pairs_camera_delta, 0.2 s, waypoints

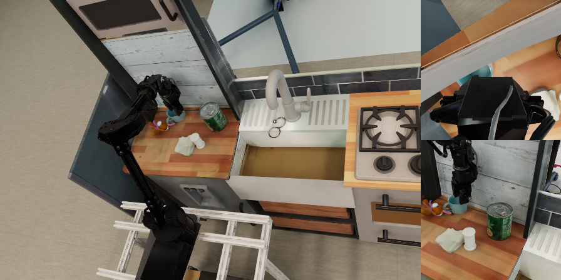R -113 -103 1148, 27 43 86, 73 49 -48, 31. Camera 860, -38 -51 -77

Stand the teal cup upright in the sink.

position x=+1 y=+3 z=+2 rotation rx=-0.5 ry=+0.0 rz=+0.3 grip=-1
